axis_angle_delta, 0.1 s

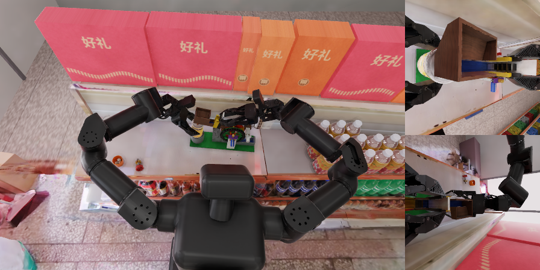R 476 -6 203, 1 92 -40, 100 -1 0, 34. L 479 110 99, -1 -63 -78, -100 2 0, 59. Camera -167 46 1088, 53 3 -85, 8 -100 1

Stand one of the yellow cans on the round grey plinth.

right position: 0.0 0.0 0.0; rotation: -0.57 0.66 0.48 0.1; gripper: 2.3
left position: 0.0 0.0 -0.3; gripper: 4.7
